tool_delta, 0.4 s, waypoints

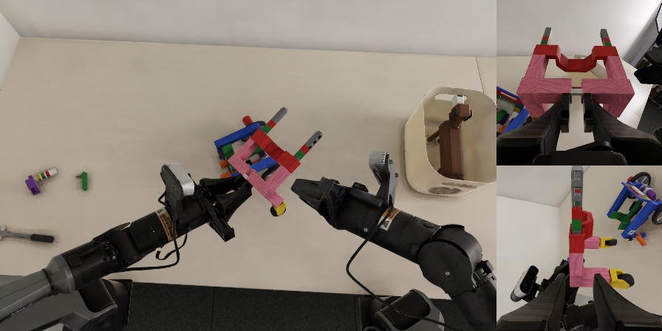R 93 551 177, -71 48 52, 48 87 -14, 26. L -14 610 201, 83 20 52, 55 -41 -73, 28. Camera 878, 0 93 37, 100 0 0

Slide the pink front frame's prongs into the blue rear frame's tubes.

R501495495501501499499 L500500500500500500472
